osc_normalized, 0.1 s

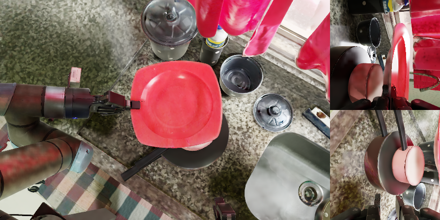R 349 -36 383, 58 41 -70, 58 40 71, 24. L 442 271 392, 57 -77 -30, 17 -24 95, 4. Camera 296 83 1108, 24 16 -96, 55 -84 0

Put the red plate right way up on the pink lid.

[0.000, 0.000, 0.000, 0.000, 0.000, 0.000, 0.46, -0.001, -0.076, -0.045, -0.003, 0.002, -0.042, 1.00]
